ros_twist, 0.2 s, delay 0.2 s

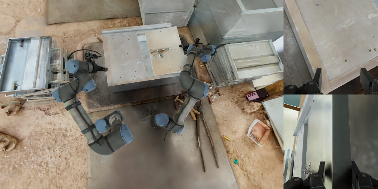R 718 -577 298, 43 83 -34, 9 -42 -90, 36. L 407 185 490, 40 -36 -84, -34 -91 23, 56. Camera -109 -14 1374, 30 -9 -95, -11 -99 5

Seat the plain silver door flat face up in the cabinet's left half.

right_twist: {linear: {x: -0.001, y: -0.001, z: -0.011}, angular: {x: 0.00, y: -0.01, z: 0.00}}
right_gripper: {position: 0.057}
left_twist: {linear: {x: 0.000, y: 0.000, z: 0.000}, angular: {x: 0.00, y: 0.00, z: 0.00}}
left_gripper: {position: 0.057}
